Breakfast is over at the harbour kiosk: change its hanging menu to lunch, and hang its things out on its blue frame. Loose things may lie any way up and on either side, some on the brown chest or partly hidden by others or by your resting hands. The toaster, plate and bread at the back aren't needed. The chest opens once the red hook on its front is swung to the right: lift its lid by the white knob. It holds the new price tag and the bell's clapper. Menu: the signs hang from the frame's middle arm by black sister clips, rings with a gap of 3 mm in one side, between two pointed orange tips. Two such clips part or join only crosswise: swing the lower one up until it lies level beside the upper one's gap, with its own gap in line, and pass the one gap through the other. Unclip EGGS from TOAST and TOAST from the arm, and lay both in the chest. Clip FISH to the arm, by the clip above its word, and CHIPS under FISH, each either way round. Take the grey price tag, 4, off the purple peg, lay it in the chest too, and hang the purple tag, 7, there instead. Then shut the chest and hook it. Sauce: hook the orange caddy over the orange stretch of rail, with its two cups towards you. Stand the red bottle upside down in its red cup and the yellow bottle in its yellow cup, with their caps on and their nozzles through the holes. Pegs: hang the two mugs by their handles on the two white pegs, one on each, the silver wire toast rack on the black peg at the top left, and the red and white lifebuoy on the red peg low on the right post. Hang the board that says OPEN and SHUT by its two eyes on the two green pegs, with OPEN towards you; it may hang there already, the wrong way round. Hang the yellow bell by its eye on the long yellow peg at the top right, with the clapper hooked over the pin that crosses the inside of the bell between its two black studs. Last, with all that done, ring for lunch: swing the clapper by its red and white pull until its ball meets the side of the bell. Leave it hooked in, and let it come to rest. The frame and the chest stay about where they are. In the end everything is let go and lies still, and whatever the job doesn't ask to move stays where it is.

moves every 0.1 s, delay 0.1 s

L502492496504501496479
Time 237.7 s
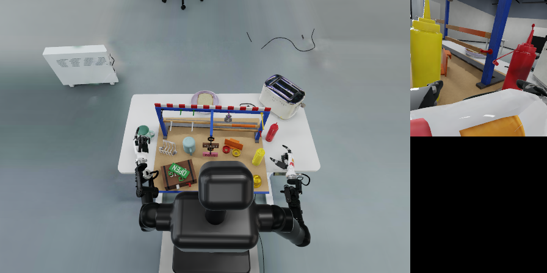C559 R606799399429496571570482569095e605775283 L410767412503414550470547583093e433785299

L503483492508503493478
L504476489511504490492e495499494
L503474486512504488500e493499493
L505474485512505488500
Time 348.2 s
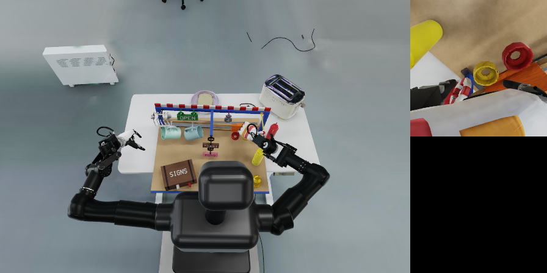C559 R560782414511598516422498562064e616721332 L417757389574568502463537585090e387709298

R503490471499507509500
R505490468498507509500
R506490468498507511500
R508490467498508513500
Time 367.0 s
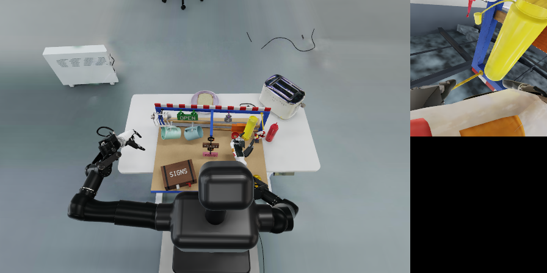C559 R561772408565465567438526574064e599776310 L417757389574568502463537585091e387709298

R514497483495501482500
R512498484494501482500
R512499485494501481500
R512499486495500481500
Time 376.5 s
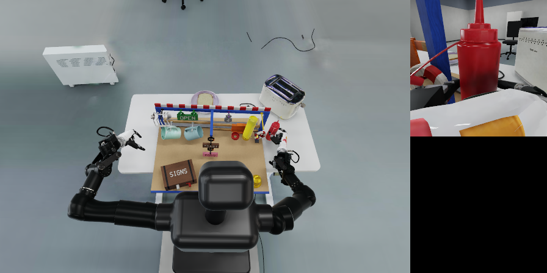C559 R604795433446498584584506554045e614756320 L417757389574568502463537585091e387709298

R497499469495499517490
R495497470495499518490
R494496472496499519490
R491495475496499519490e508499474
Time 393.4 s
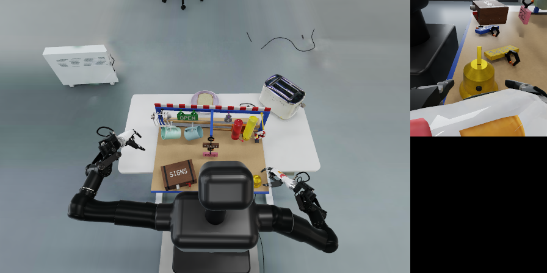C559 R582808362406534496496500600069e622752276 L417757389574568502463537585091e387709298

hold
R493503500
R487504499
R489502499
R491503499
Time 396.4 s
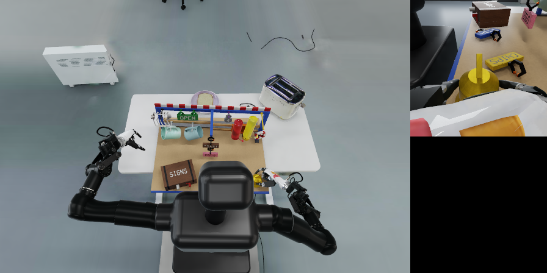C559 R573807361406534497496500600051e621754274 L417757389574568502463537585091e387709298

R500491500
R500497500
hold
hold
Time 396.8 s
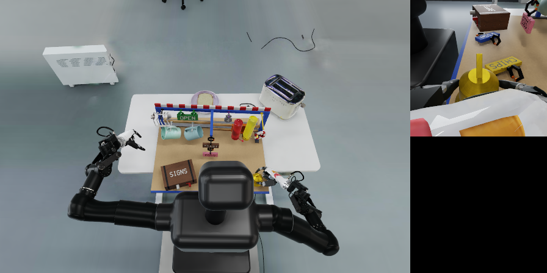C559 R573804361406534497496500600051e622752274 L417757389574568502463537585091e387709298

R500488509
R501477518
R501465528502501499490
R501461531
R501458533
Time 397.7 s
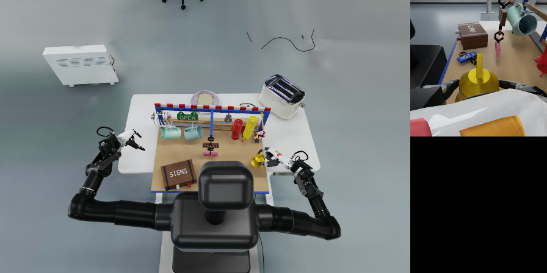C559 R573778382406534499499500600051e626748288 L417757389574568502463537585091e387709298

R502457535502501499490
R502460532
R501464528
R501471523501501500490
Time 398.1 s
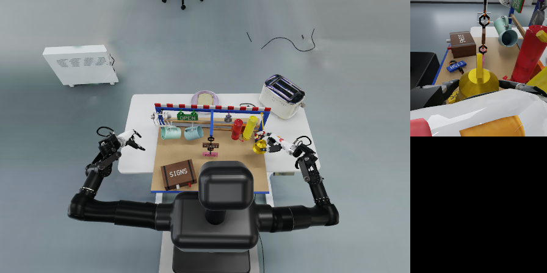C559 R574763395406535501500500600051e627745301 L417757389574568502463537585091e387709298

R501475520
R500486511
R500494504
hold
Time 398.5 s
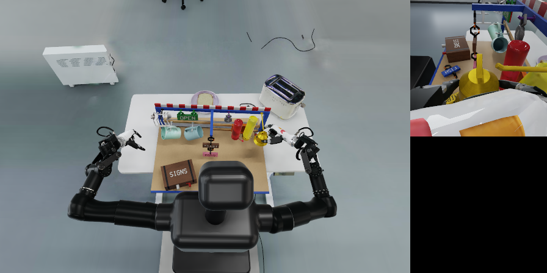C559 R574755401406535502501499600051e626743308 L417757389574568502463537585091e387709298

hold
R500499508
R501499514
R500498511
R500497509
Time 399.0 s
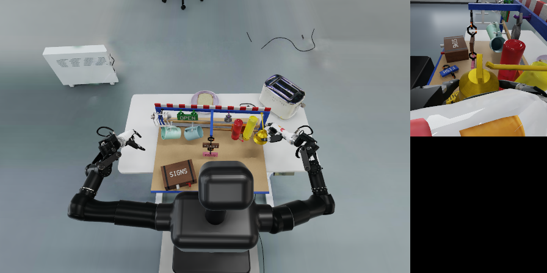C559 R574755404406535502501499600051e625744311 L417757389574568502463537585091e387709298

R500498509
R500498510
R500498508
R500500507e500495504
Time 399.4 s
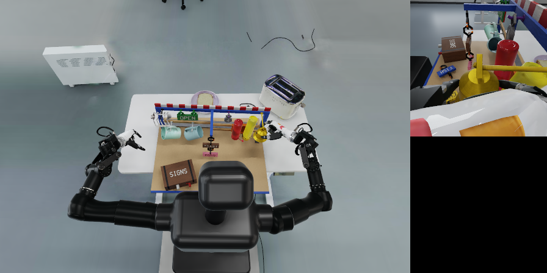C559 R575755407406535502501499600051e623744314 L417757389574568502463537585091e387709298

R500502507e501495503
R502503507
R501500505
R500499502
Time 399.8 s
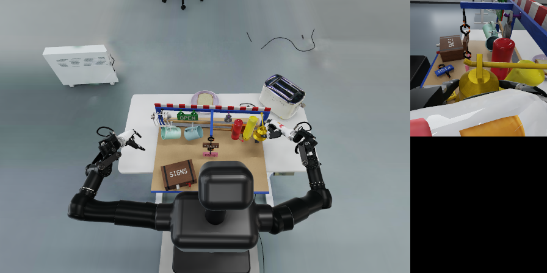C559 R575757410406535501501499600051e623743316 L417757389574568502463537585091e387709298

hold
hold
hold
R500499500501501500530
R500499500501501500530
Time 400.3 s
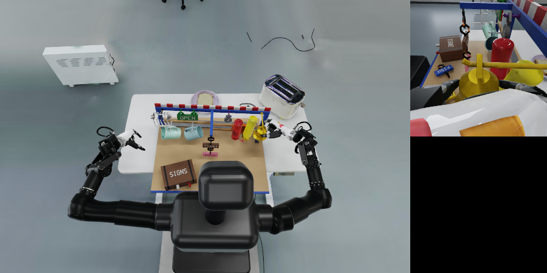C559 R575756410406535502502498600052e623743316 L417757389574568502463537585091e387709298

R500500500500500500518
R500501500500500500505
hold
hold
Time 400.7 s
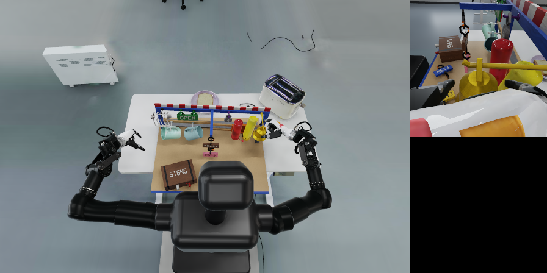C559 R575756410406535502502498600068e623743316 L417757389574568502463537585091e387709298

hold
hold
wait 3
R511495500 L513493499499500495460
R522491499 L525486499498500489460
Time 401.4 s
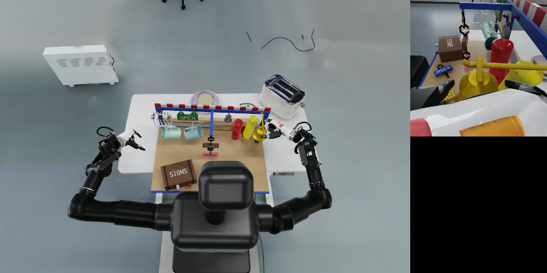C559 R575756410406534501501498600068e624742315 L419757389576565502464539585071e387709298

R526493495500500497500 L531482499497501487460
R521496490501499495500 L530482498496500487460
R515498490501499496500 L524484499498500489468
R514503481502498493500e511481479 L524483498498500488489
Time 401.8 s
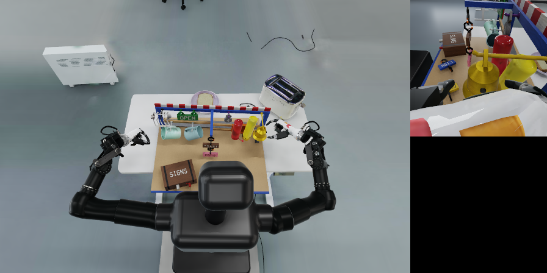C559 R584754407408539501500497600068e626738311 L431750389587550499473549583000e387710300

R514506472503497489500e514474469 L528481497496499486500
R513508476501498489500 L522484498497499489500
R512508475501497489500 L520484498497499489500
R514507470503496488500 L523481497496498487500
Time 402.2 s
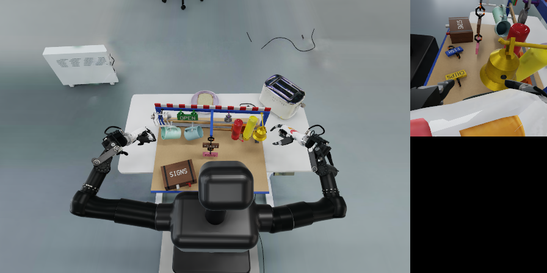C559 R589756397415552499495492600068e630729302 L441743387595532499481558579000e388711302

R512507476502497490500 L519484498497499490500
R512508477501498490500 L519483498497498488500
R513507473502497489500 L523479497495496484500
R513509473501497489500 L522478497494496484500
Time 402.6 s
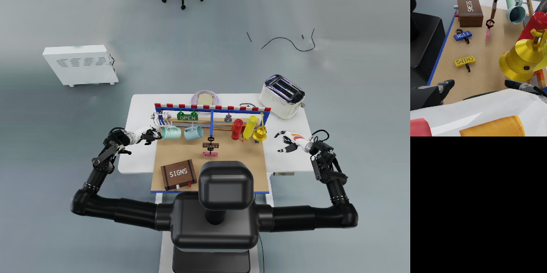C559 R593757388422562499490488599068e630718294 L449736387599515501490564576000e388710303

R511511476499498491500 L520478498494496484500
R509512484497499493500 L518478499493495484500
R504504495 L516481499493494484500
L514482500493494485500
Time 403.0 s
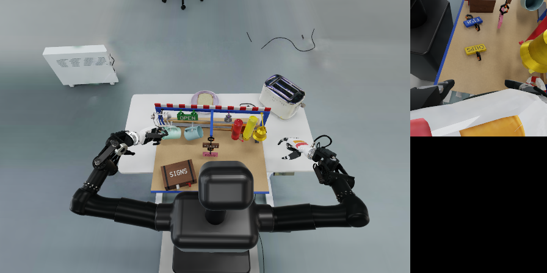C559 R597760381429570497486489598068e625695291 L458725386599487509503573568000e388709303

L512484501492494485500
L510486503492493485500
L510488503491493486500
L508491504490493486500
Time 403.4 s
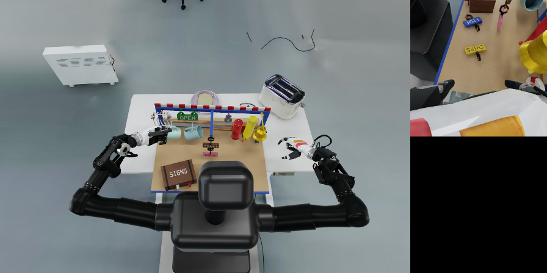C559 R597760381429570498486489598069e625695291 L463719387592467522514579559000e388708303

L507492505490492486500
L504497505490492488500
L504499505490492488500
L503503506488491488500
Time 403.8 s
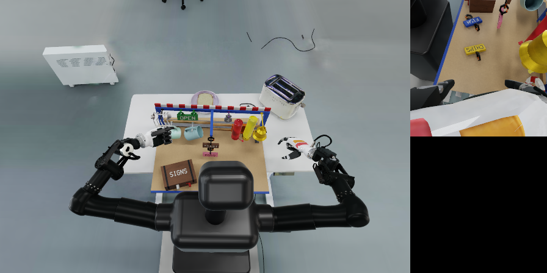C559 R597759381429570498486489598069e625695291 L465716390580454539524583550000e388709303

L502506506487491489500
L501510506487491490500
L501513506487491491500
L501518505486492492500
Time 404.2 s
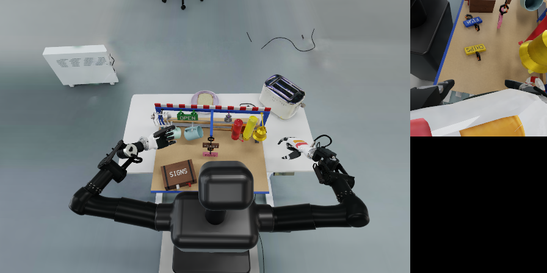C559 R597759381429570498486489598069e625695291 L465719392567451556531587539000e388709304

L500520505486492492500
L500524503485491492500
L501527501484491493500
L502531499484492495500
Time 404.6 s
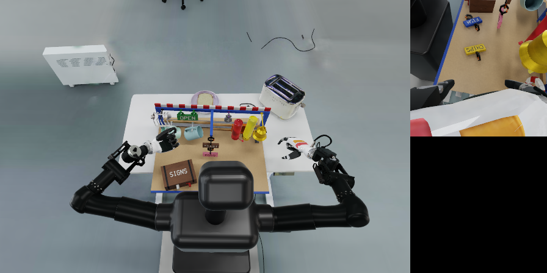C559 R597759381429570498486489598069e625695291 L465729394551458576539589523000e388710306

L502534498484492495500
L502536494484493496500
L502537492484494497500
L502525495489496498500
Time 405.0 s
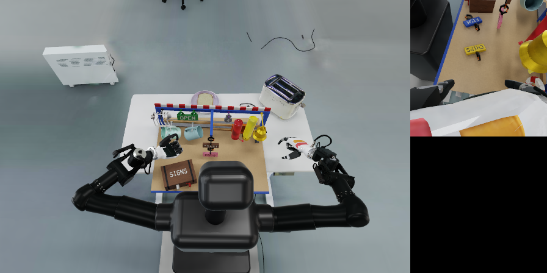C559 R597759381429570498486489598069e625695291 L465742392539474588544590507000e388712308

L502524493490496499500
L503530490487495498500
Re502504498 L504529489488497499500
Re502504498 L503528488489497499500
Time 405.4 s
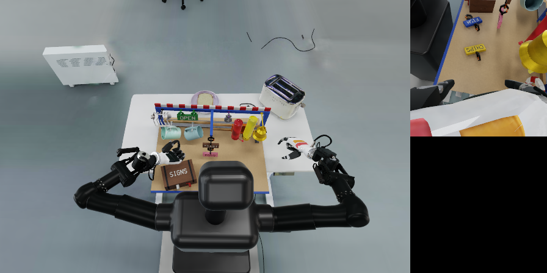C559 R597759381429570498486489598069e625696291 L466753389533488594546589495000e389713310

L503531486488496499500e502499507
L504531485488496499500e503498508
L505528485489497500500
L505529483488498500500
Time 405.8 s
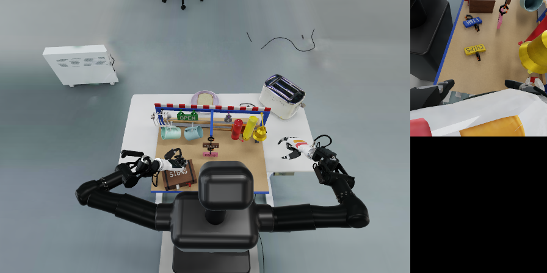C559 R597759381429570498486489598069e625696291 L468765384527503596548586483000e389714313

L505532481488497500500
L503520488493498500500
L504519487492499500500
L504525483490498500500
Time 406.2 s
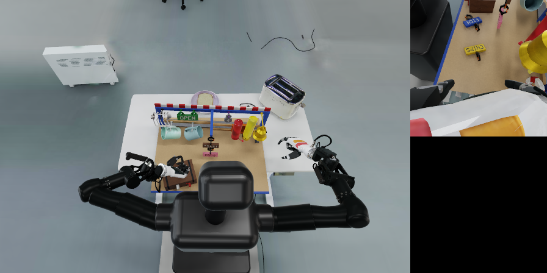C559 R597759381429570498486489598069e625696291 L469775378524516596549583474000e390716316

L505530478488498500500
L503519485492499500500
L504518485493499500500e504499508
L504524480490498500500e505501511
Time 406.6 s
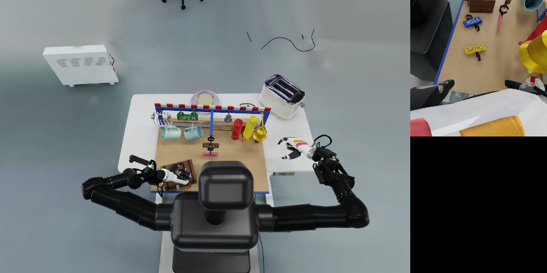C559 R597759381429570498486489598069e625696291 L471783372522528594550579465000e391718318

L505528476489498501500
L503518485493499501500
L504518482492500500500
L504523478490499500500
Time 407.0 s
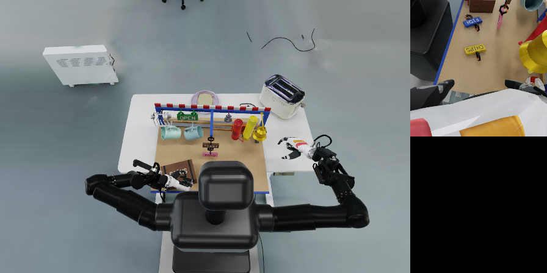C559 R597759381429570498486489598069e625696291 L472793363520541589551574455000e393721322

L504527475489498500500
L503517484493499500500
L503517482493499501500
L503522477490498501500
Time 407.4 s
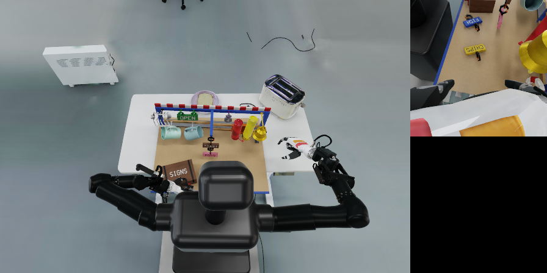C559 R597759381429570498486489598069e625696291 L474800356518550585551569449000e394724324

L504523475490499500500
L502520480492499500500
L502517483492499500500e505506507
L502513487494499500500e505504507
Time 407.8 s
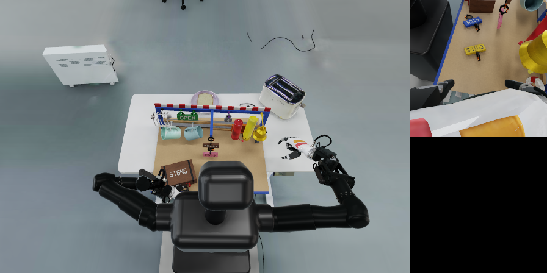C559 R597759381429570498486489598069e625696291 L475810346516562577553560440000e395728327

L500508500
L498505507498500500500
L498504509
L499501507
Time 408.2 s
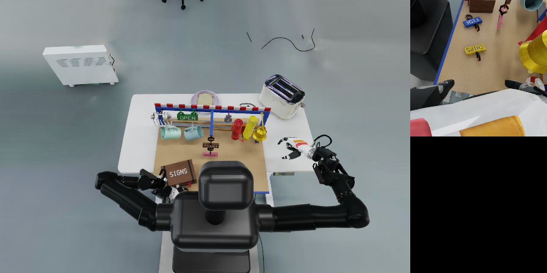C559 R597759381429570498486489598069e625696291 L475812347516564575553559438000e396729329

L499500506
L499501507
L499501508
L500500507
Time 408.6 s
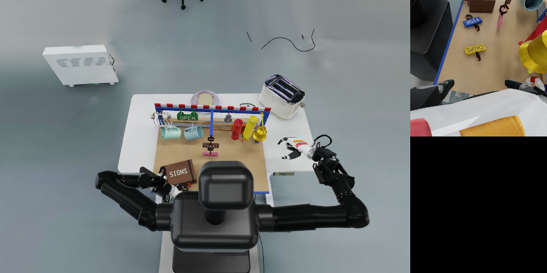C559 R597759381429570498486489598069e625696291 L474813350516564575553559438000e397728329

L500500506e504494506
L500500504e504494506
hold
hold
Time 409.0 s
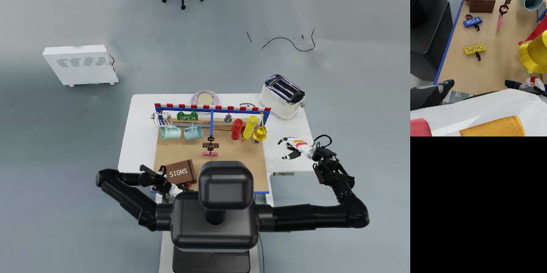C559 R597759381429570498486489598069e625696291 L474813352516564575553559438000e398727331

hold
hold
L503500500
L507499501
L509498502
